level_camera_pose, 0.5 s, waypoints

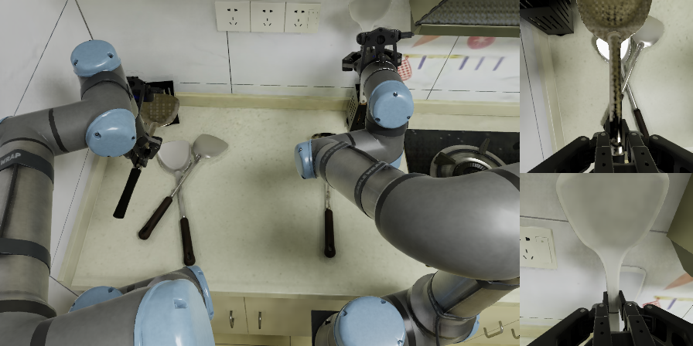R 259 679 771, 7 39 92, 99 -14 -1, 17. L -275 782 520, 0 100 0, 99 0 -12, 18. Camera 994, 0 85 53, 100 0 0
R565670443507539592599486499017 L431695380500600500599500488018

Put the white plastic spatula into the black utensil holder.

R574687449506536593600493497000 L431696380500600500599500488000
